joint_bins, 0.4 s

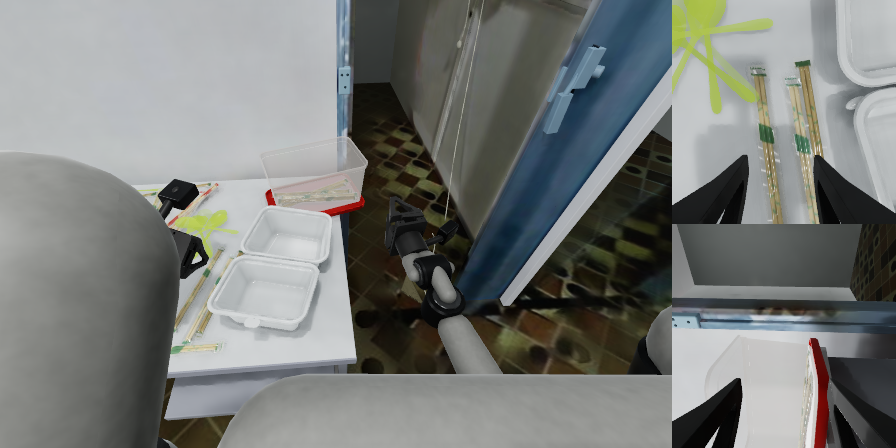R joints 22 11 -16 -115 87 -1 -3, 565 -65 42, 97 23 6, 6 2 -100, 52. L joints -40 103 -59 -132 76 25 3, 395 317 87, 48 -16 -86, -34 -94 -1, 40. Torso joints 689. Base. Camera 64 58 510, 70 1 -72, 1 -100 -1

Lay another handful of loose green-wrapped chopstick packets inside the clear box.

128 128 128 128 128 128 128 148 136 130 118 131 131 111 138 118 128 128 128 128
